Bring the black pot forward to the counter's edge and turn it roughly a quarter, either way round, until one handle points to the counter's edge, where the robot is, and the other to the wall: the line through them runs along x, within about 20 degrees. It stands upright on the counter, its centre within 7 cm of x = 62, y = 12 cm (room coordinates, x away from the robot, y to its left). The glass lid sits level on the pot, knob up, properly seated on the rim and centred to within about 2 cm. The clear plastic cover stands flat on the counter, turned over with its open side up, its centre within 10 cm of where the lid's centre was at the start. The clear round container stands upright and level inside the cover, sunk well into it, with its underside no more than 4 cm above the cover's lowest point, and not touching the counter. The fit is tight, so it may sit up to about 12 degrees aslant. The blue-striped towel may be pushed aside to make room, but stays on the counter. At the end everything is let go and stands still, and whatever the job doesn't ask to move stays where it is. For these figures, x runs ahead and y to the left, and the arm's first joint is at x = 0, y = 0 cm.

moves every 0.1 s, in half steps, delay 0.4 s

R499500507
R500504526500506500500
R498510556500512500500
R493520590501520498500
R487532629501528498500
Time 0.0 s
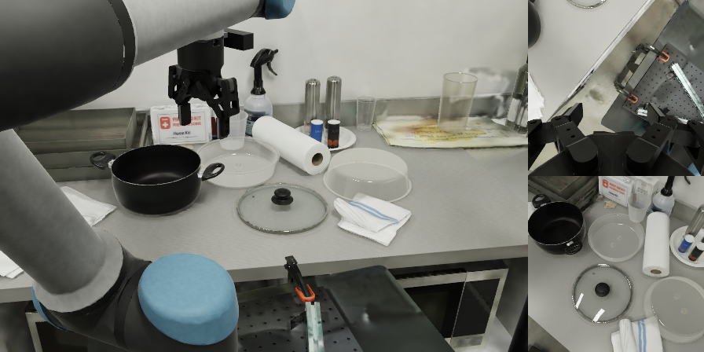C528 R475583454499600497576499435085

R476550662501536498500
R461570693500544497500
R443594715500548497500
R422622728500552497500
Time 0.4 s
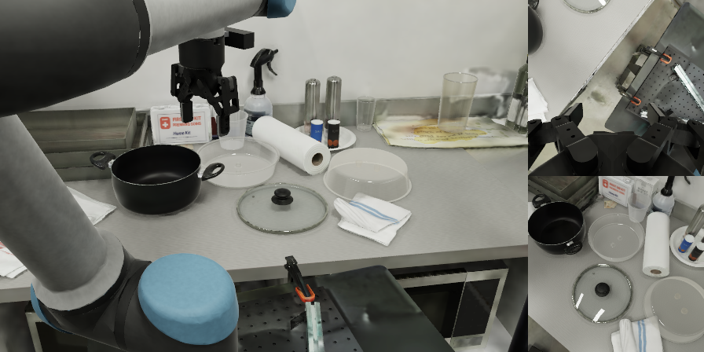C528 R475584459499600498573499431085

R432604677501542498500
R417624677501542498500
R399644673501544498500
R377672679501548498500
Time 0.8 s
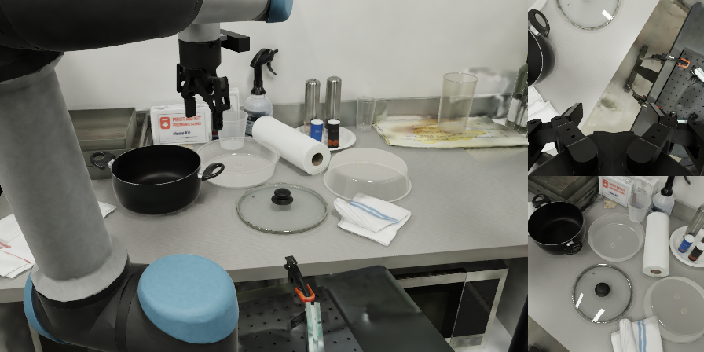C528 R471591481499600498560499420085

R397642638501538498500
R385658628501538498500
R381664614501538498500
R373674605500538500500
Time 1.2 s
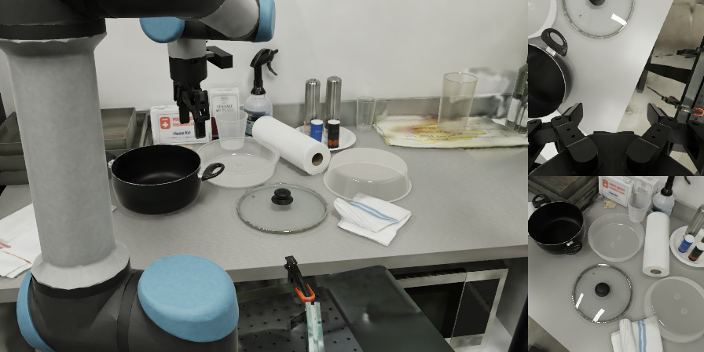C528 R461606504500600499544499410085

R374674591500536500500
R388654571500530500500
R414620548500524500500
R443582528500516500500
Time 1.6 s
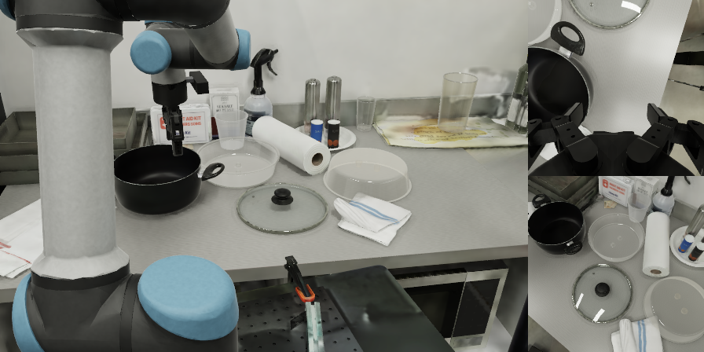C528 R448624521500600500528500404085

R465550515500508500500
R482528506
R490516502
R494508501
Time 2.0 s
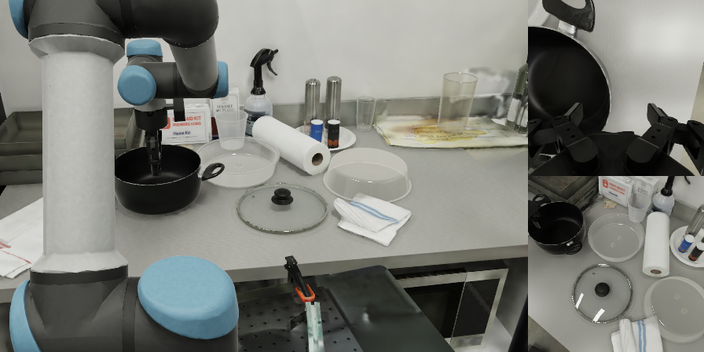C528 R435642531500600500515500401085

R496506499
R497504497
hold
hold
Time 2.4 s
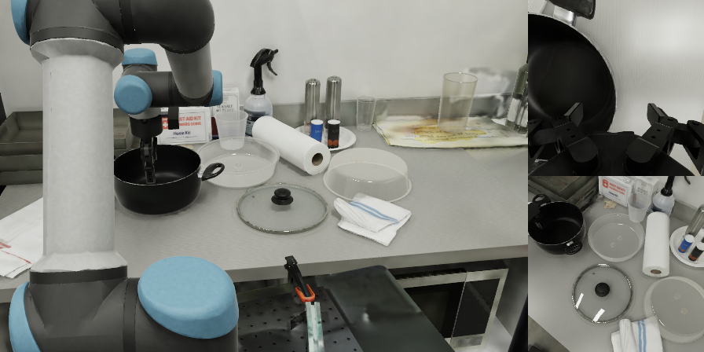C528 R432646532500600500513500401085

hold
hold
R503512500500500500460
R503524500500500500460
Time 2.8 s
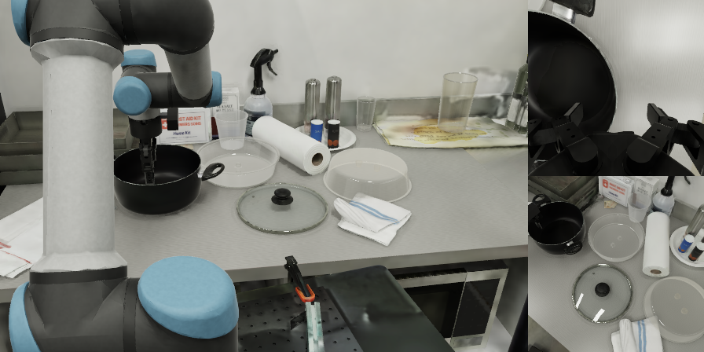C528 R431647532500600500513500401085

R506536499500500500460
R506542499
R506544499500500500470
R507542498500500500484
R507540498
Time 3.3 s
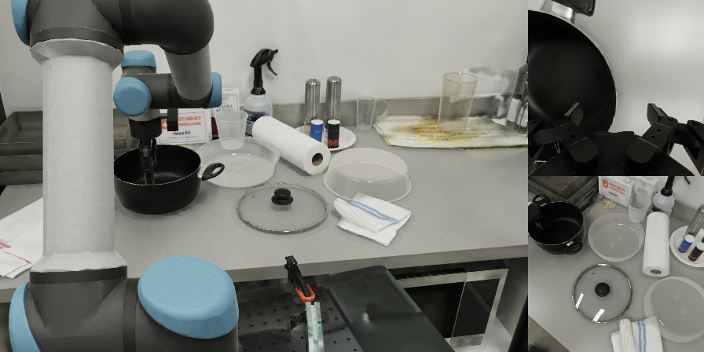C528 R431648532500600500513500401078

R507536498
R508534499
R507528498
R507526498
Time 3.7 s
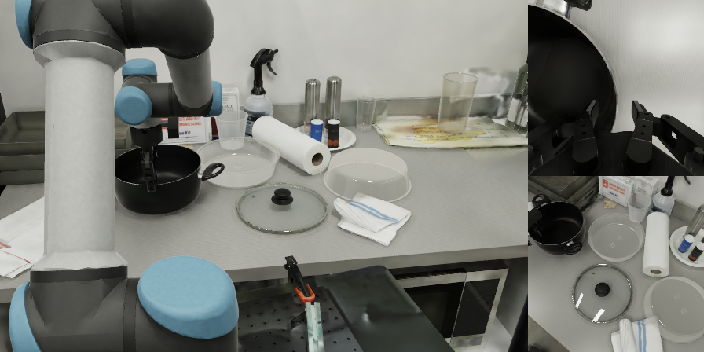C528 R431653532500600500513500401044

R507520498
R506516499
R506512499498502499460
R506508499498502499460
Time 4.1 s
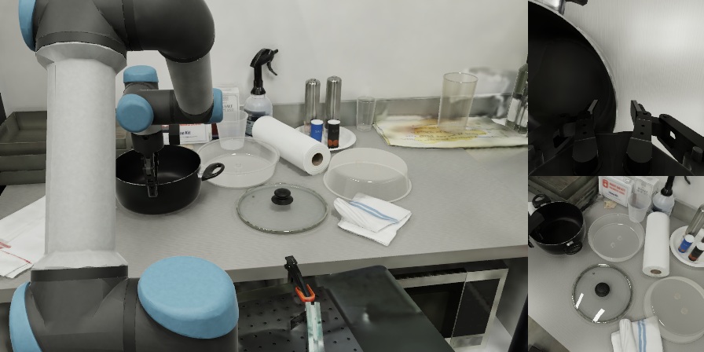C528 R431657532500600501513501401042

R506506499498502499460
R506502499
R504500501500500500470
R504500501500500500484
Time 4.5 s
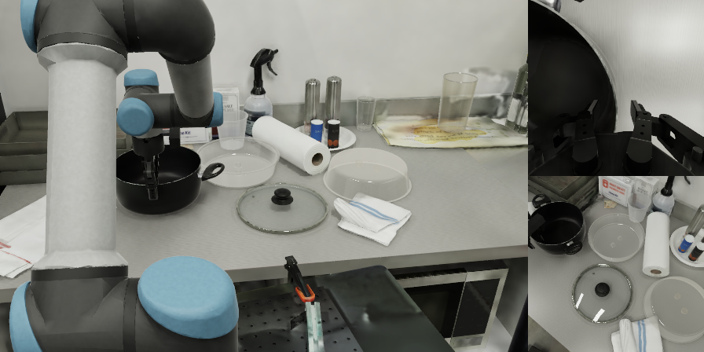C528 R432658532500600501513501401042

R503500500500500500493
R502498501500500500493
R502498501500500500493
hold
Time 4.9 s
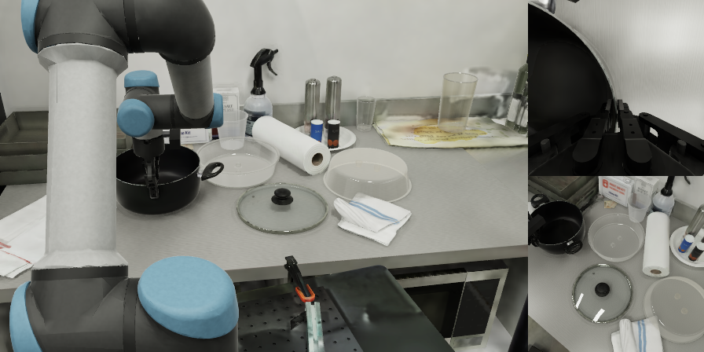C528 R432659532500600500513500401007

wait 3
R500486500
R500474500
R500462500
R500456503
R499462504
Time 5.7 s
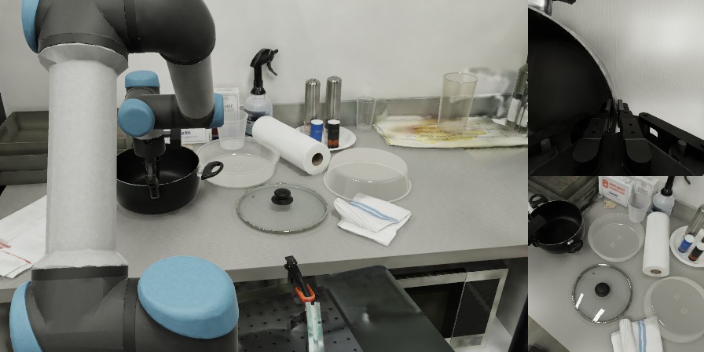C528 R432659532500600500513500401007

R499472504
R499480504
R499486504
R499488504
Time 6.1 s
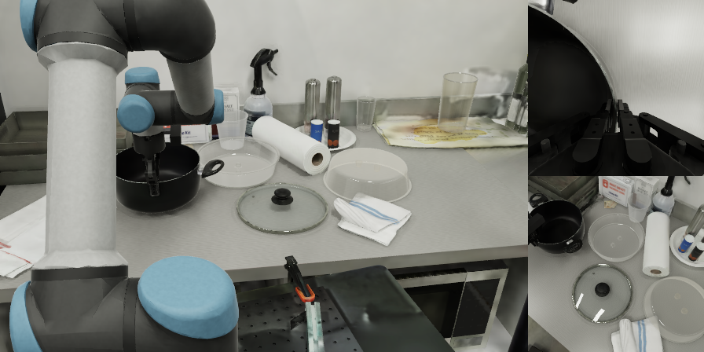C528 R432657531500600499513499401007

R499490504
R497490503
R497492503
R497496503
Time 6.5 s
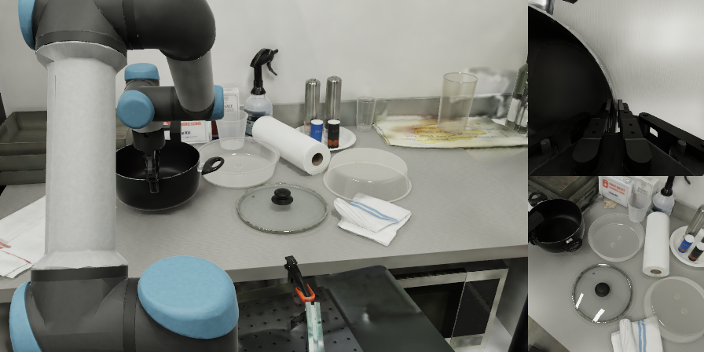C528 R433655531500600499513499401007

hold
hold
hold
hold
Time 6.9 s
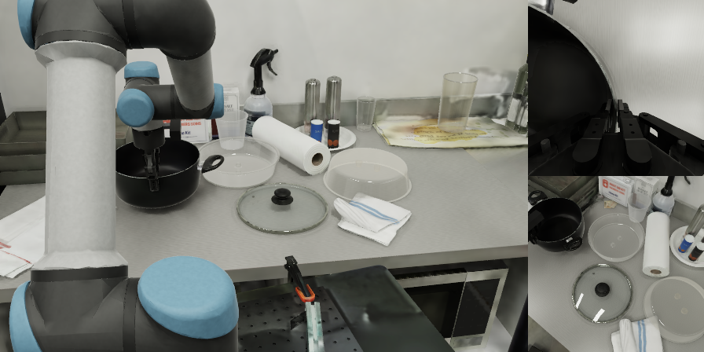C528 R432654532500600500513499401007

hold
R498502499
R503502500500494500493
R507502501500488500493
R513502500500482500493
R519502502500474500493
R526502503499466502493
R533504504499458502493
R539504503499450502493
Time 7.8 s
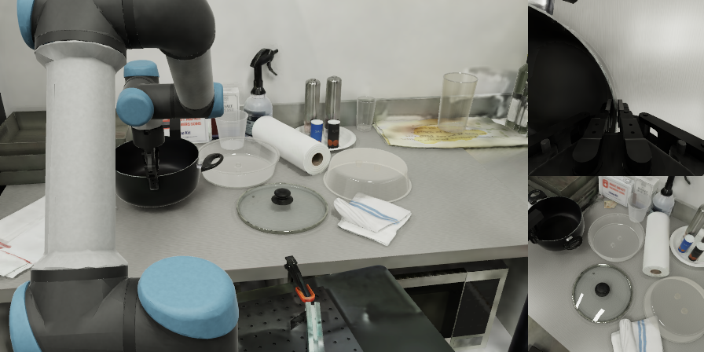C528 R432653532500600500515500401007

R543504504500444500493
R549504504500438500493
R552502503500434500493
R556502504498430499493
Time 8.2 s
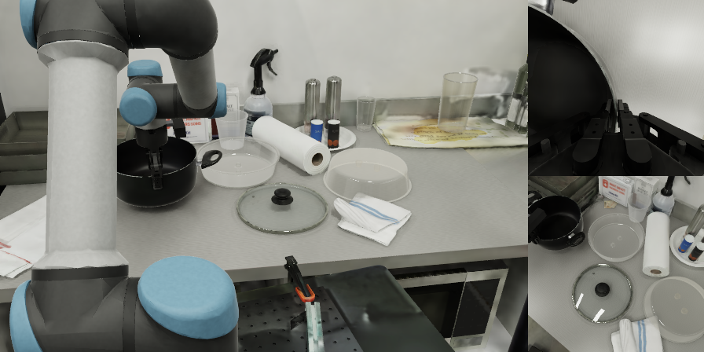C528 R435653533500600500528500404007

R559500504498426499493
R559500504498424499493
R561502504497420500493
R563502502497418500493
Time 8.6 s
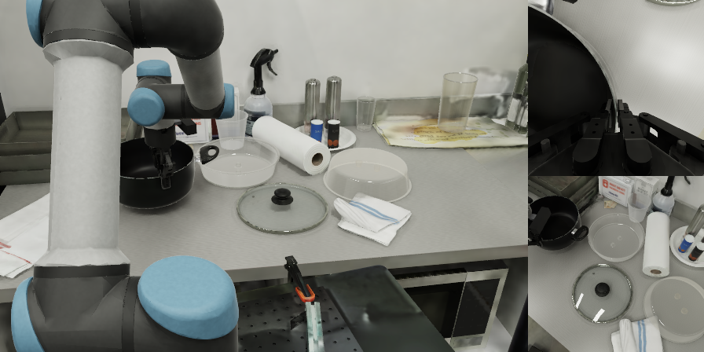C528 R440653534500600501551501414007

R562502499497418500493
R562502499499418502493
R562502499499418502493
R561502498499420502493
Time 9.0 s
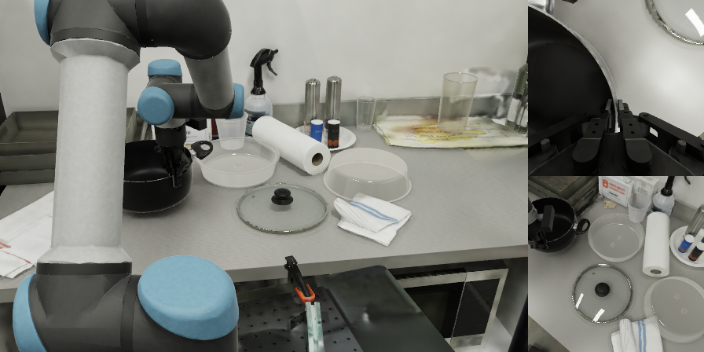C528 R446653535500600501575500434007

R560502500500420500493
R557502497500424500493
R554502497500426500493
R552502496497430500493
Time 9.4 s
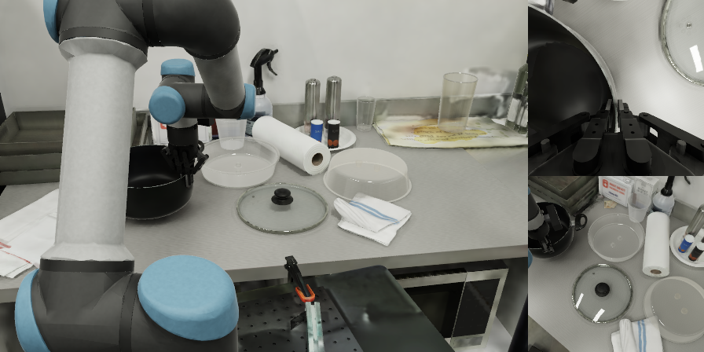C528 R453653536500600500593500463007

R549502496497436500493
R545502496497442500493
R542502496499448502493
R538500495500454500493
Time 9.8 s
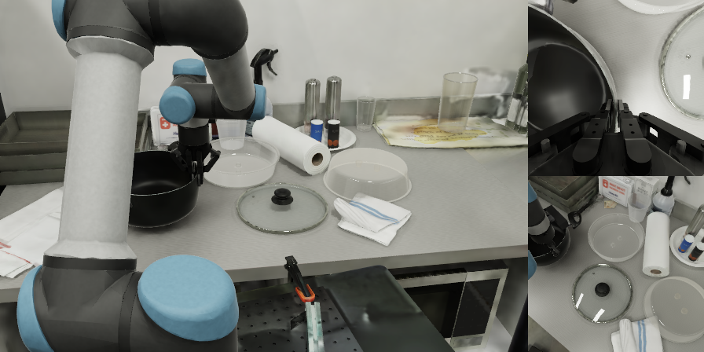C528 R460653537500600501600500495007

R532500495500460500493
R525502495499468502493
R518502494497478500493
R514502493497486500493
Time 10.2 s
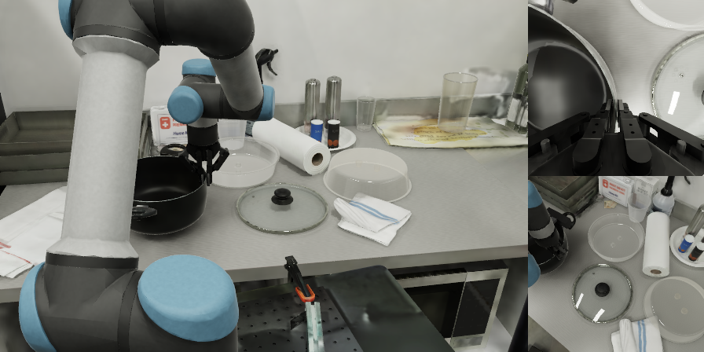C528 R465653537500600500598500520007

R508502494497492500493
R507502495
R505502494
R504502495
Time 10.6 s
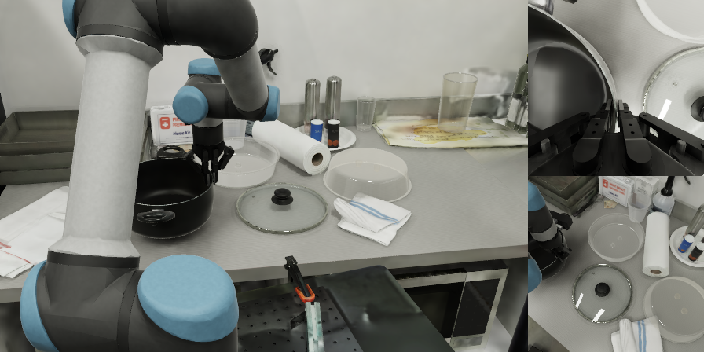C528 R468653537500600501594500534007

R504502495
R503502497
hold
hold
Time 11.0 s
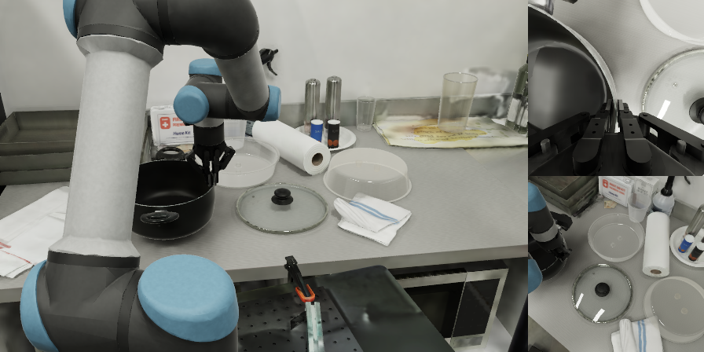C528 R468653537500600500593500537007

hold
hold
hold
R498512499
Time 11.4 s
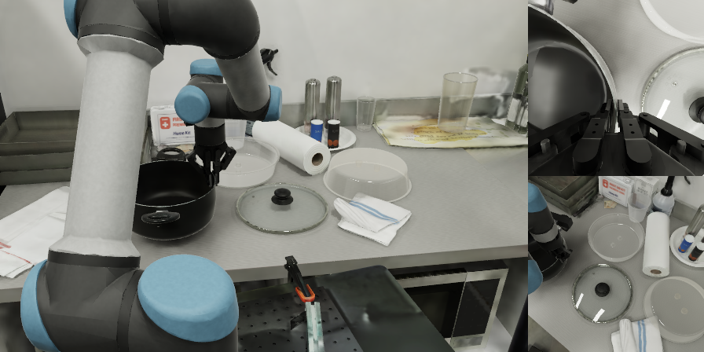C528 R469653536500600500593500537007

R498524499
R500530500
R500532500
R500532500
R498524499500500500538
R498518499500500500538
R498512499500500500538
R498510499500500500538
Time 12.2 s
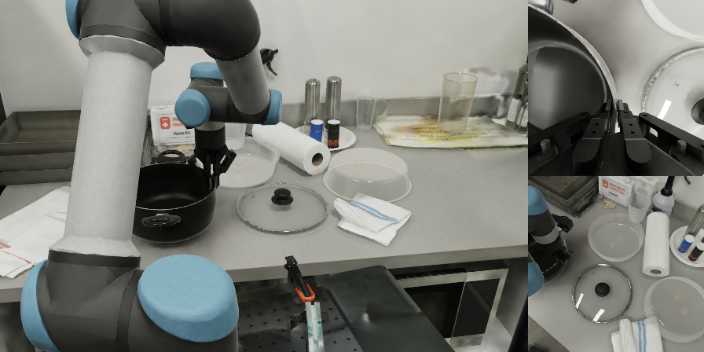C528 R469656536500600500593500537007

R498510499500500500527
R498508499500500500513
R500508497
R501504498
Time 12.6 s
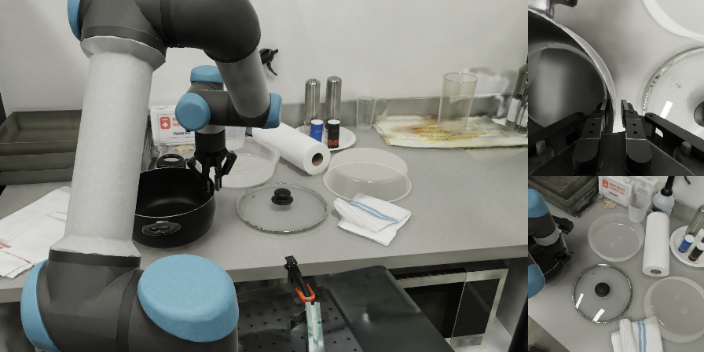C528 R469657536500600500593500537024

R500502500
hold
hold
hold
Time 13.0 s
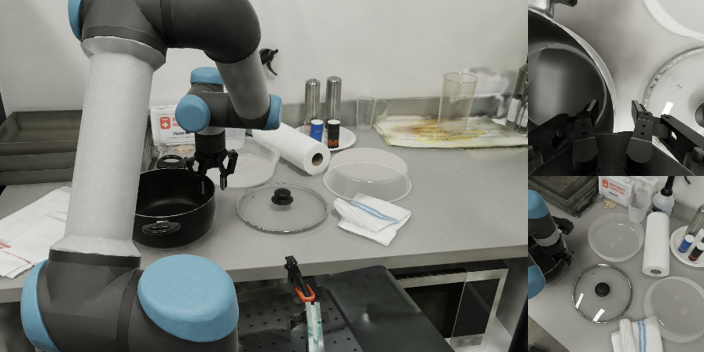C528 R469658536500600500593500537044

hold
R500486500500500500540
R500474500500500500540
R500462500500500500540
R500452503500500500540
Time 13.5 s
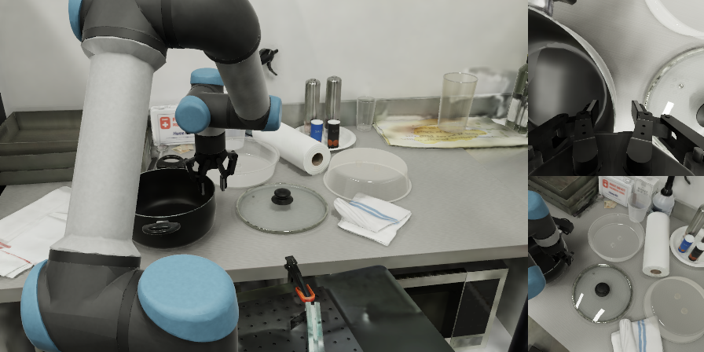C528 R469659536500600500593500537044

R500446503500500500528
R502444504500500500514
R502452504
R502452504
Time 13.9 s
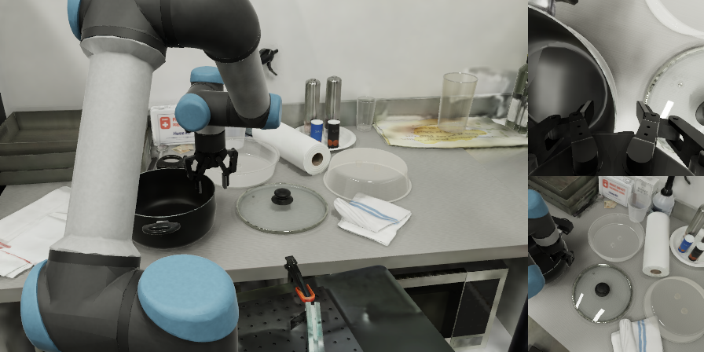C528 R469657536500600499593500537064

R502452504
R502462504
R502470504
R502478504
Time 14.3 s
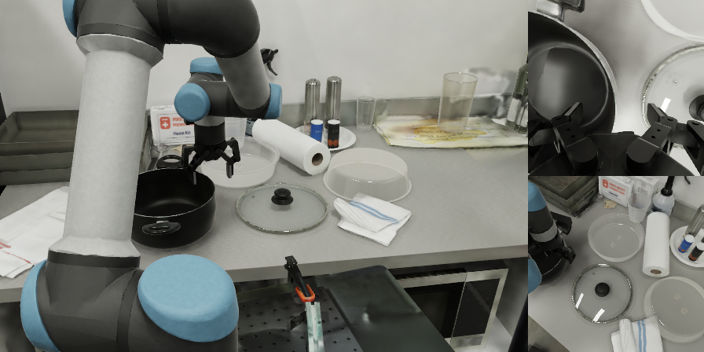C528 R469652536500600499593501537084

R502484504
R502488504
R500490503
R500494503
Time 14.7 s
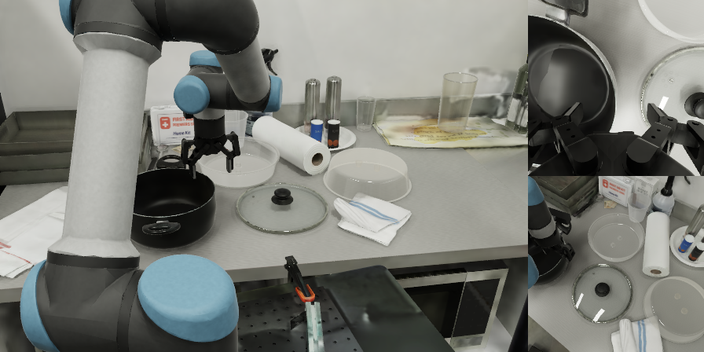C528 R469648536500600499593501537084

hold
hold
hold
hold
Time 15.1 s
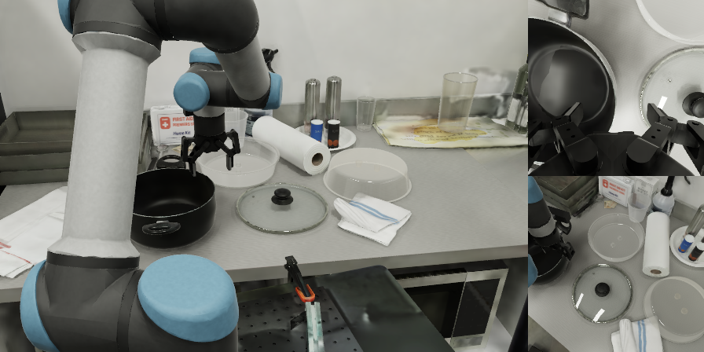C528 R469647536500600499593500537084

hold
R554514516500516500500
R679544543500550500500
R803574557500584500500
R779570550500578500500
R716556532500560500500
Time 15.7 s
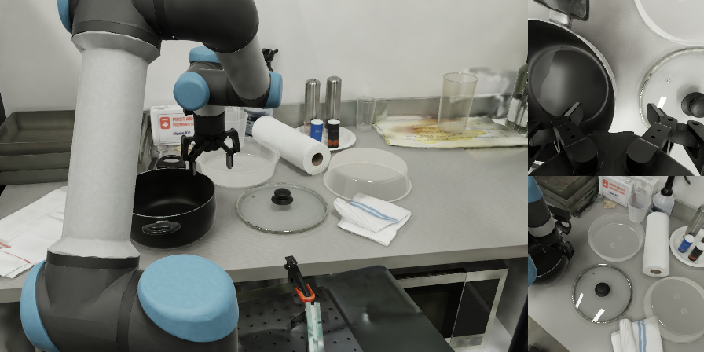C528 R469646536500600500593500536084

R691550517500552500500
R626536507500534500500
R587526504500524500500
R551518501500514500500
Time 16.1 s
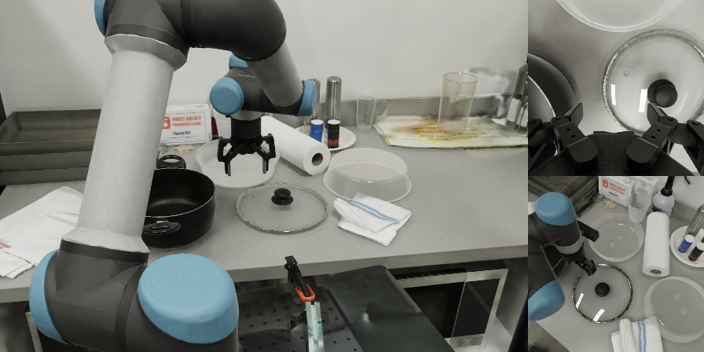C528 R495652542500600500599500512084

R526512500500508500500
R511508499
R506508499
R501506498
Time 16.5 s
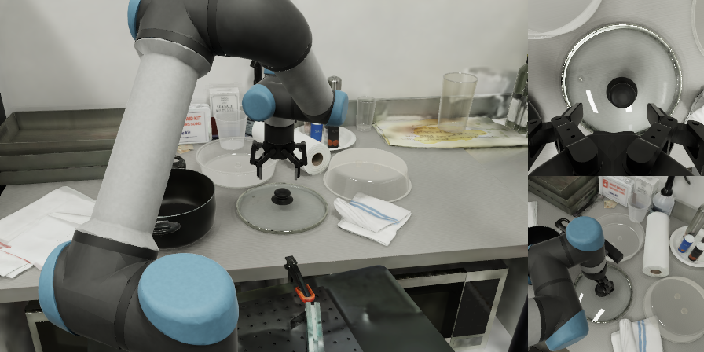C528 R512656544500600500600500496084

R500504500
hold
hold
hold
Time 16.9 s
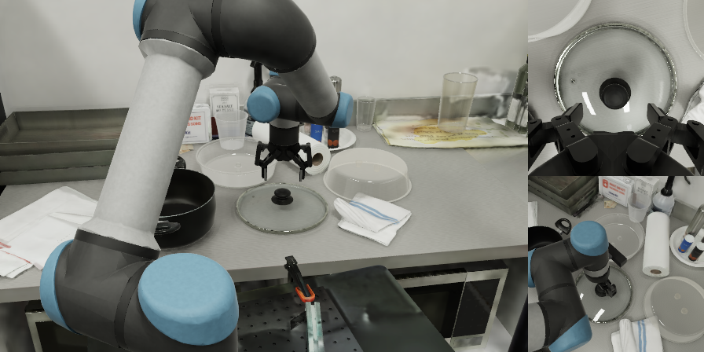C528 R514657544500600500600500493084

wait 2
R497510500500498500493
R499522502500498500493
R499534502500498500493
R497544503
R497548503
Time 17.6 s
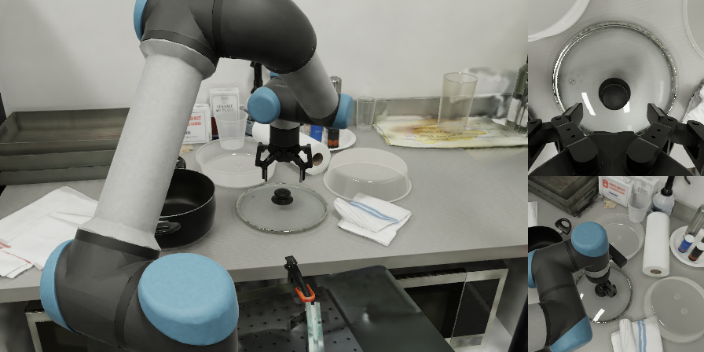C528 R515657544500600500600500493084

R496552502
R496548502
R496542499
R496534499
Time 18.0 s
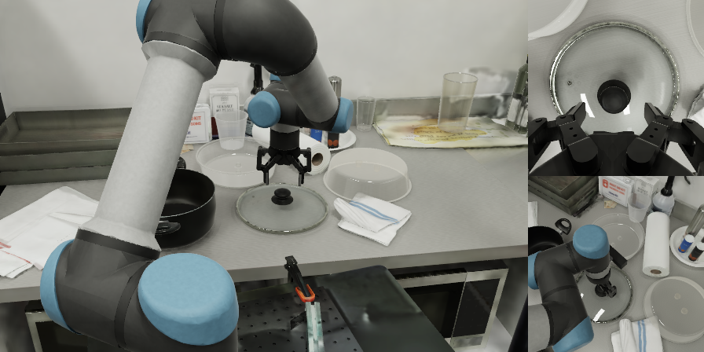C528 R515660544500600500600500493077

R494526498
R495520496
R495514496499500502460
R495510496499500502460
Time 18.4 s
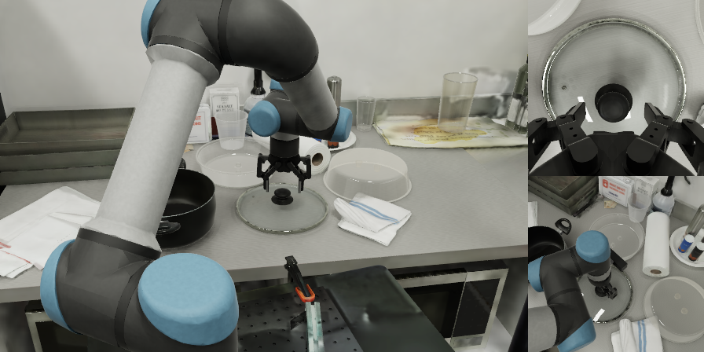C528 R515666545500600500600500493077

R495508496499500502460
R495506496
R495504496500500500460
R497504497500500500460
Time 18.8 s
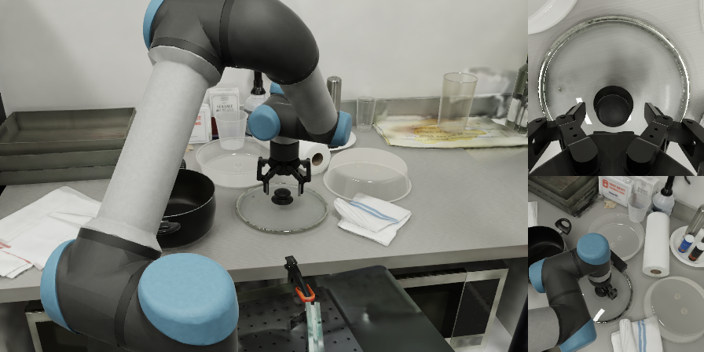C528 R515668545500600500600500493077

R497498495498500499460
R497500495498500499460
R497500495498500499460
R497500495
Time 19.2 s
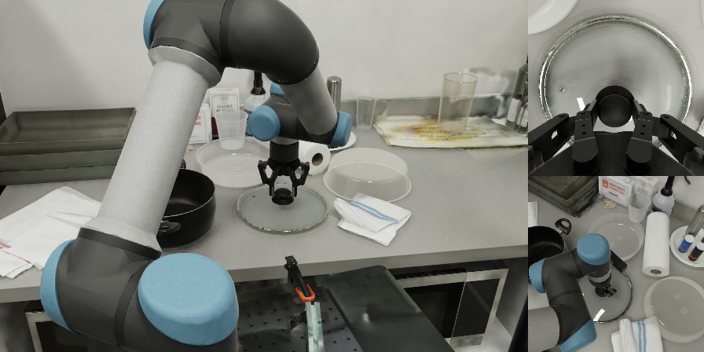C528 R515668545500600501600500493044

R497500495
R497500495
R497502495
R496490489
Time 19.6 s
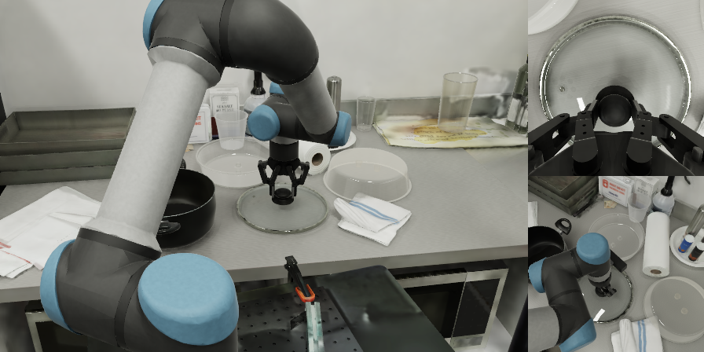C528 R515668545500600500600500493042

R494480485
R494468482
R495460481
R496454486
R498448490
R498446493
R498444496
R500442497
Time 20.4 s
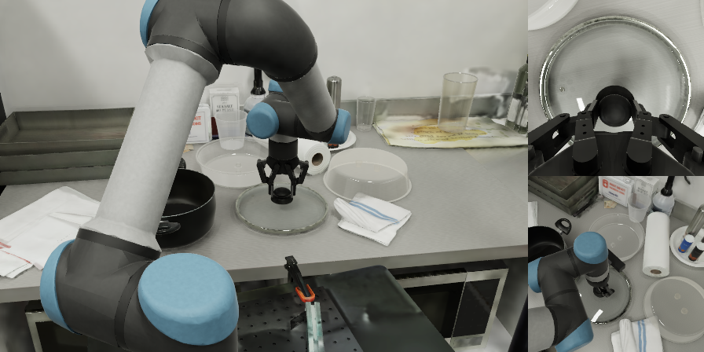C528 R514666543500600500600500493042

R500442497
R500440500
R502444501
R499442502
